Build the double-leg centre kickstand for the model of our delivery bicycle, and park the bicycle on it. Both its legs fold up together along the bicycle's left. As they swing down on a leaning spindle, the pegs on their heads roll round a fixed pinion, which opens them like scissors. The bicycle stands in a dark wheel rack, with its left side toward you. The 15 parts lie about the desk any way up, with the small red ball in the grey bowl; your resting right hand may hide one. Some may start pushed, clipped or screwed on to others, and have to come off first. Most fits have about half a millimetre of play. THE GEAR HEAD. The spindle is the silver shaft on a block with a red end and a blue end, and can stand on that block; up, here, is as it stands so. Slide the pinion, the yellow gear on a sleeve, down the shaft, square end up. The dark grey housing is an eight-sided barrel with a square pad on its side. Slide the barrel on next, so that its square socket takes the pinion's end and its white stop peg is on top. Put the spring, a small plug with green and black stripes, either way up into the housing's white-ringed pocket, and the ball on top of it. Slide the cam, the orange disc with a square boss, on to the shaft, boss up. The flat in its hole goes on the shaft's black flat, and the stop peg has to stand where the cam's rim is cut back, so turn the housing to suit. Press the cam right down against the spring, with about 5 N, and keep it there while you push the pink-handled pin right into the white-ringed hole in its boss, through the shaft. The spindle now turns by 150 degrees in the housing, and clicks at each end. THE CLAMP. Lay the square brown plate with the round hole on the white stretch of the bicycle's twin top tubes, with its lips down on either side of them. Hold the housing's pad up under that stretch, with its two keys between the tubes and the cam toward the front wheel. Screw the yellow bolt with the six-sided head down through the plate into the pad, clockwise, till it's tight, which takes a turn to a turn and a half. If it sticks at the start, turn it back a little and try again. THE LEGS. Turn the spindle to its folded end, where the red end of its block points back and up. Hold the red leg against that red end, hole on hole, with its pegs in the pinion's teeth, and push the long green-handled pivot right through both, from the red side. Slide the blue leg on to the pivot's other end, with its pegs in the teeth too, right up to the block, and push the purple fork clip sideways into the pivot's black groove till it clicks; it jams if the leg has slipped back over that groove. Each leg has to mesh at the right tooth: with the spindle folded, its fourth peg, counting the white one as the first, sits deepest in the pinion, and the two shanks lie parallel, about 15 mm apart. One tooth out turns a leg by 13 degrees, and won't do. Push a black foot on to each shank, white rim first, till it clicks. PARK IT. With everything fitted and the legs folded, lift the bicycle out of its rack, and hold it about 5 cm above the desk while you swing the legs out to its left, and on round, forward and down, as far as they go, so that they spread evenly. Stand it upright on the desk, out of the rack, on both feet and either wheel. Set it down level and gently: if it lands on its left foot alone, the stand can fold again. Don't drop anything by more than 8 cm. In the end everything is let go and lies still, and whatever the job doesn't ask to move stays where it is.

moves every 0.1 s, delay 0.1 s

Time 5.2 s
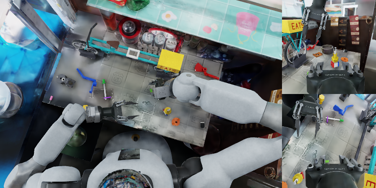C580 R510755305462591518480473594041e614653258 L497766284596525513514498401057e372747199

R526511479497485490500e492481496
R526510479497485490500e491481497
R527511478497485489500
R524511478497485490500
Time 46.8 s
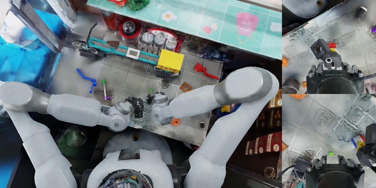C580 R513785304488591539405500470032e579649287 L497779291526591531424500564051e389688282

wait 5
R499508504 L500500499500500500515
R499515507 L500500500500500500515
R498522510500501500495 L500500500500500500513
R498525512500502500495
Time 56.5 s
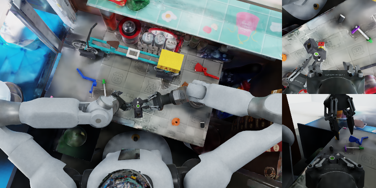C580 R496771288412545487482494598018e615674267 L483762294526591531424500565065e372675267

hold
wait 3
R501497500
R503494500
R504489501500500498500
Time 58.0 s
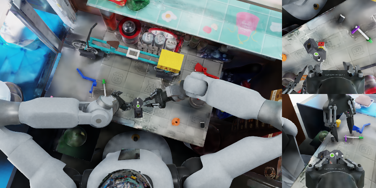C580 R503761289434574488479498598019e615658259 L483762294526592531424500564065e373673267

R533496508504498482506 Le503488500
R535498508504499482508 L505499496501503499500
R535498509505498482506e494484493 L512498492501506498500
R535501506503499484506e498491493 L521498484502510497500
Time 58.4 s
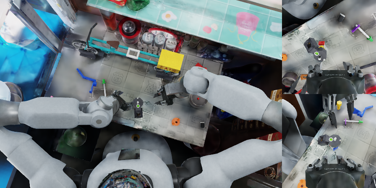C580 R517760293456589491476498597028e613649256 L485762293528591531425500566065e373671267

R533503505503500488500 L527497480503512495500
R527503504502500491500 L523498480501510496500
R528506502501501492500 L521497483501510496500
R533509503501502492500 L524496483502511496500
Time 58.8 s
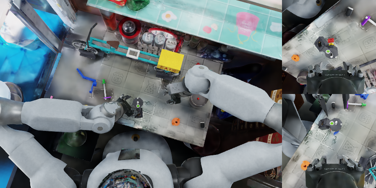C580 R529761295471596495475498597032e612646253 L494760287537588529436502577065e375672270

R535510502501502492500 L524498480501511496500e509496507
R535509503501502492500 L525497480501512495500e510495508
R536509503501502492500 L524497482502512496500
R536510503502503492500 L524498481502511496500
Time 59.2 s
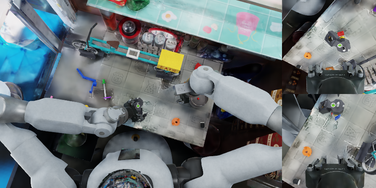C580 R543765297482598497477499597032e613645250 L504759281547584525449503586065e378672273

R536510503502503492500 L525498480501511495500
R535510502501502492500e496491497 L524497480501512495500
R535510502501502492500e494490499 L524497481502512496500
R537510504502502491500 L525498481502512496500e517495512
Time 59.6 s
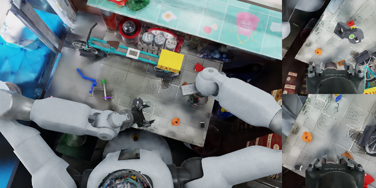C580 R557769298494600500480499598032e613643248 L514757273557580519464503593065e382674276

R537510504502502492500 L526498481502512496500e518495512
R533509504501502492500 L522499484502510497500
R526507503501502494500 L522510486501509497500
R523506502501501495500 L525520488501508497500
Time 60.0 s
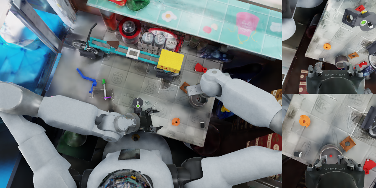C580 R570773300505600502481499598032e612641248 L524756267564576513479501598065e389675281

R514504500500501497500e493493503 L514519492499504499500
R506501501e492492504 L510522497
L511530501
L511537500
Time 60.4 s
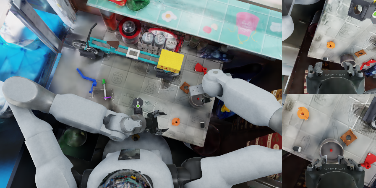C580 R575774300509600503482499598032e610639248 L531764265566574510484501599065e396681286

L510534501
L508529501
L506524501
Re495494502 L504520501
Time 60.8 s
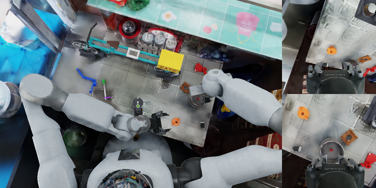C580 R575775300509600503482499598032e609639249 L536776265566574510484501599065e403690290

Re494494502 L503516500e505514501
L502511500e502511500
L502509500
L502508500
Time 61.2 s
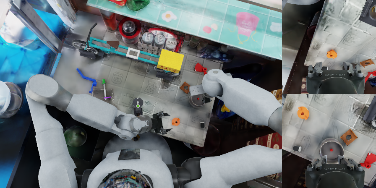C580 R575774300509600503482499598032e608638249 L538781265566574510484501599065e405695291

L501509499
L501509499
L501509500
L501508500e500509499
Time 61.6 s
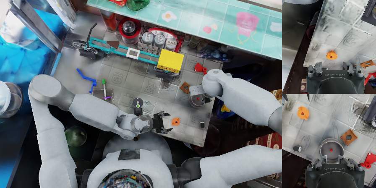C580 R575775300509600503482499598032e608638249 L539784266566574510484501599065e407697291

L500506499e498507499
Re496496501 L499503499
Re496496501 L498501500
L498501500
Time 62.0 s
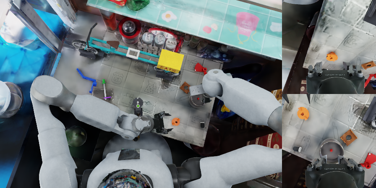C580 R575774300508600503482499598032e608637249 L539786266566574510484501599065e407700291

L498501499
hold
hold
hold
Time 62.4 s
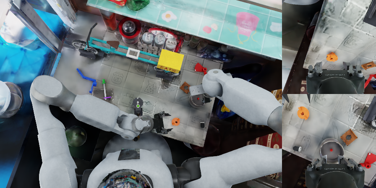C580 R575774300509600503482499598032e607637250 L539786265566575509484501599065e407699291

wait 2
R500505500 L503504501
R500510500 L507508501
R501520499 L513515501500501500493
R501525500 L517519501500501500493
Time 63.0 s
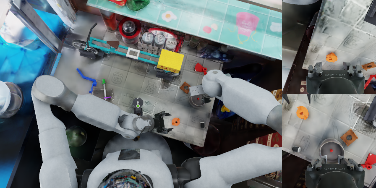C580 R575777301508600503482499598032e607638251 L541788266566575509485501599064e408701291

R501518498 L511514502500500500495e507521498
R501515499500500500495 L507509501e501520496
R501516501501500500495 L507506501
R501517499 L507506501
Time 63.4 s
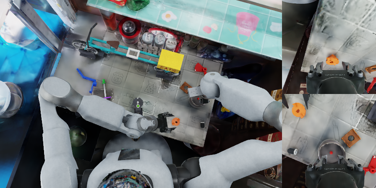C580 R575784301508600503482498598030e608642256 L545793266566575509485501599059e412707291

R501514499e496505512 L507505500
R501508500e495501509 L504503500e499512497
R501506498 L503502499e497513496
R500507499 L502501500
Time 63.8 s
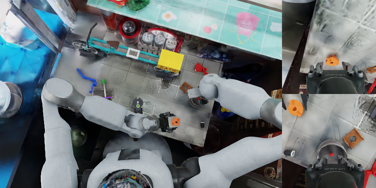C580 R576789301508600504482498598028e607644259 L546794266566575509486501599059e413710291

R500509499 L502501501
R500508500 L502501501
R500507500 L502501500
R500505500 L502501499500500500470e498509497
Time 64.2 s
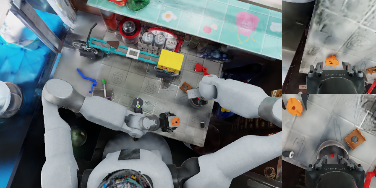C580 R576792300508600503482498598028e607645261 L547795267566575509485501599059e412711290

R501504500e495499506 L502500498500500500470e497510496
R501503500500500500472e495498505 L501500499500500500478
R501501499499500499472 L500500501500500500487
R500501499499500500482 L500500501500500500487
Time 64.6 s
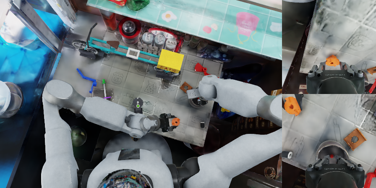C580 R576793301508600503482498598014e606645263 L547795266566575509485501599043e412713289

R500501499500500500490 L500500501500500500487
R500501499500500500490
R500500499500500500490
hold
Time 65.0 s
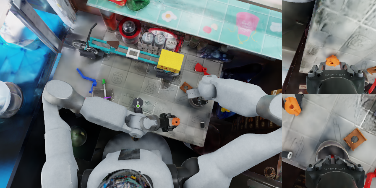C580 R576793301508600503482498598011e605645262 L547795267566575509485501599043e412713289

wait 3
R500491499 L500492500
R500482499 L500484500
R499467502 L499467500
R499457502 L498456500
R499464504 L497454501
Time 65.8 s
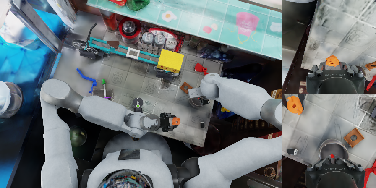C580 R576784300509600502483499598011e605640257 L546787267565575509485502599043e410710290

R499476503 L493459502
R499483500 L491463502e490465503
R499490501e504499492 L488464504501500499490e486461500
R500496502e505503496 L484466505502500498490
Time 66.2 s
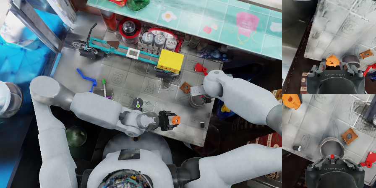C580 R576775300509600503483499598011e605635250 L543771268566575509485502599043e405699290

R499499502 L483470505
R499499502 L479475505501498496490e468476486
R499499502 L474478510502496492490e457482478
R499499502 L476488506501497494490
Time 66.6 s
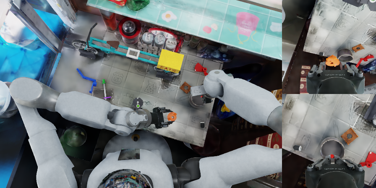C580 R576775300508600503483499598011e606635250 L536759272570571512482501598043e394690285

R500499502 L475494506500496492490
L471495510501495489490
L471500508500495491490
L473499507500495490490
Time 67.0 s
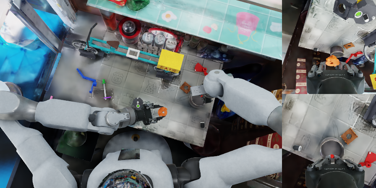C580 R576775300508600503482499598011e606635250 L525755277577560519476501597043e376690272

L470498510501494488490
L472501509500494491490
Re504504499 L474500508500494490490
Re504504499 L471497511501494488490e473510449
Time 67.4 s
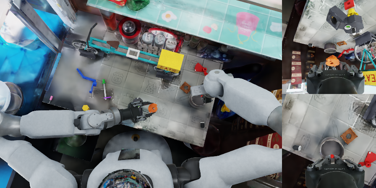C580 R576775300508600503482498598011e606635249 L514754281584547526469503595043e361693254

L471502511500494491490e479508455
L472499514501493490490
L470497514501493488490
L471502513500494490490
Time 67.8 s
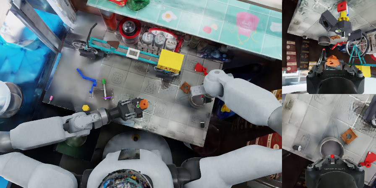C580 R576775300508600503482498598011e607636249 L503752286588532534462507592043e353696237

L471501513501494490490
L469499514501494488490
L471502513500494491490
L471502514501494491490
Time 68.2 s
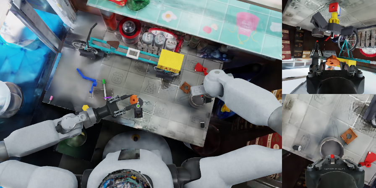C580 R576775300508600503482498598011e607636249 L492750291589517542456512589043e350695226

L469499514502493488490
L476503512500494492490e499506490
L483504508500497495490e499506491
L486498507501497495490
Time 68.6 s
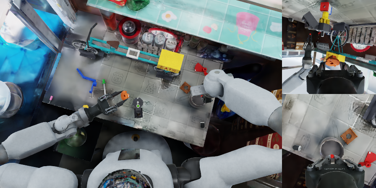C580 R576775300508600503482498598011e607636249 L482750296587504549451517586043e350696222

R492499499500497500490 L490501505482498487490
R484497497500494500490 L497501502464500479490
R473496494499490500490 L500500499464501479490
R466495493499487500490 L501498499468500481490
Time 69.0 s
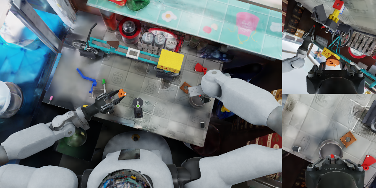C580 R572774300508600504477498597011e606635250 L479749298587501550457553573043e350697221

R468496493500487500490 L501498499474500484490
R468496492500487500490 L501497499475501485490
R465496492499487500490 L501499499473501484490e499503494
R462495492499486500490 L501498500473500484490e500503494
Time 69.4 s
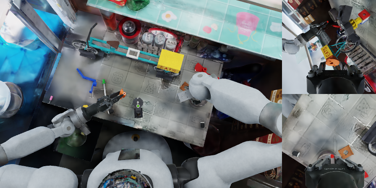C580 R559771298508600505461498592011e600633255 L478749298587501549475587543043e349697220

R462496491499486500490 L501499499473500484490
R462496491499485500490 L501498499473501484490
R463496491499485500490 L501499499473501484490
R463495491500486500490 L500498500473500484490
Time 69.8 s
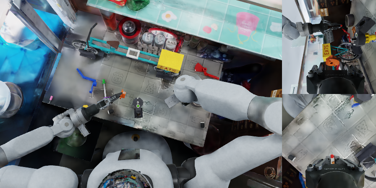C580 R544769296507600507444498583011e592630261 L478748298587500549498600503043e349697219

R463495491499486500490 L500498500473500484490
R463496491499486500490 L501498500474500484490
R464496492499486500490 L497499502486500489490
R463495492499486500490 L493500503497499495490
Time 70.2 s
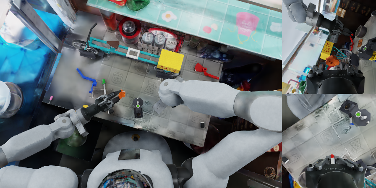C580 R530767294505600508429498570011e583628266 L477747299587498549521592468043e349697219

R464495492500486500490 L491503505500498497490
R463495493500486500490 L486503506500497494490
R463495492499486500490 L480504509501496492490
R463495493499486500490e481506515 L477506510501496492490
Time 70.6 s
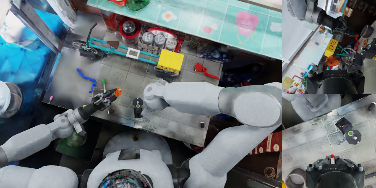C580 R515764291504600509417498555011e573626271 L472747302585490552530590469043e349698219

R465497493500487500490e485510517 L478506510500496492490
R468498494500489500490 L479506510500496492490e502512501
R474499494499490500490 L483505508500496493490e502512501
R479499496499492500490e492510512 L486504507501496495490
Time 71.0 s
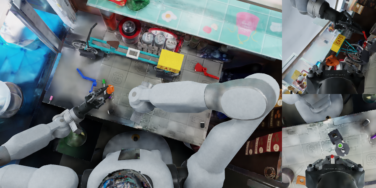C580 R502763289502600509409498541011e566628276 L463748306580480557542586472043e350701220

R485503497500494500490e496514515 L490502505501498496490
R487507496500496501490 L493503504500499497490
R491507496499497500490 L494502503500499497490
R492506497499497500490 L496502502
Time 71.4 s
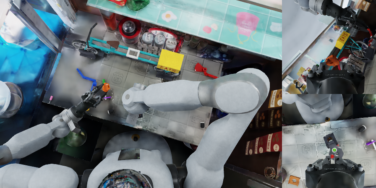C580 R497764288502600509406498534011e563632281 L458748308576475560548584474042e350703221

R493505498500497500490e501514512 L497502501500499498490
R496506498e504517513
R497508497 L502502499
R499508498
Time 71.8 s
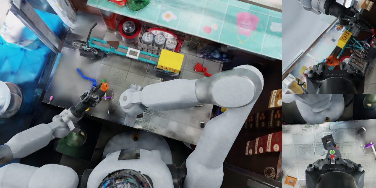C580 R494766287502600510405498531011e563636284 L456749308575473560550583475042e351704222

R500505499
R501503499e502506504
R500502499e502506504
R499501498
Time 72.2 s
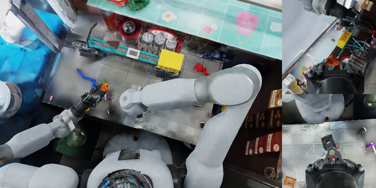C580 R494767287501600510405498531011e563638285 L457749308575473560550583475042e351704222

hold
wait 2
R500503499
R500506499
R500509499
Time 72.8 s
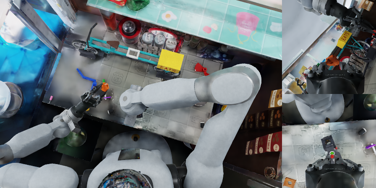C580 R494768287501600509405498531011e563639286 L457749308575473560550583475042e351704222

R500510499e501513509
R500509500e503514509
R499506499
R500504500
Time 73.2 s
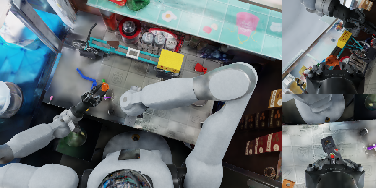C580 R494771287501600509405499531011e563643289 L457749308575473560550583475042e351704222

R500503500
R500502500500500500514
R500501500500500500509e502504502
R500501500500500500506e502504502
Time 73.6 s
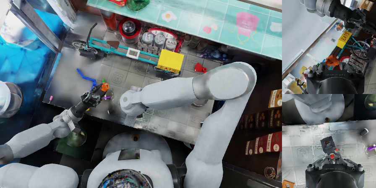C580 R494772287501600509405498531015e563644289 L457749308575473560550583475042e351704222

hold
hold
hold
R500493500
R500487500
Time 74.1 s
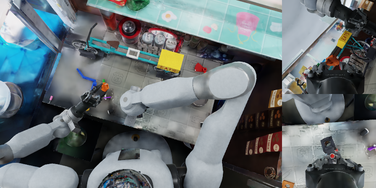C580 R494772287501600509405499531019e564644289 L457749308575473560550583475042e351704222

R500479500
R500475499
R495477503500501505500e525500492
R491482506500502510500e534507493
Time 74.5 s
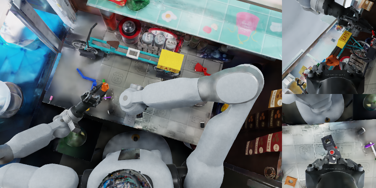C580 R494764288500600509405497532019e568641286 L457749308575473560550583475042e351704222

R489488508500503515505
R486490509501504517505
R487491509501504517506
R486491508500504517500
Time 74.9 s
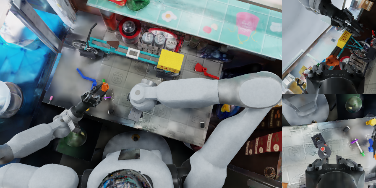C580 R489758292480597511410477536023e583646282 L457749308575473560550583475042e351704222

R487491509500504518505
R487492509501504518500
R488493508500504517505
R487493507500504517500e530531489
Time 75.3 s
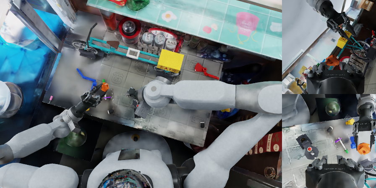C580 R483754297457589515421455541028e597654278 L457749308575473560550583475042e351704222

R487492509500504517505e528533489
R486492508500504517500
R486491509500504517505
R487491508500504517500
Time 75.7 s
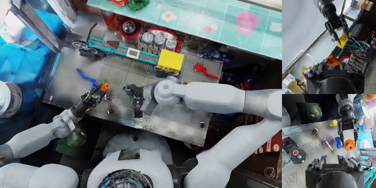C580 R478750302437576519437436545033e607665273 L457749308575473560550583475042e351704222

R490493507500504514500
R492496504500503512500
R495499500483516512500
R499502497464530512500
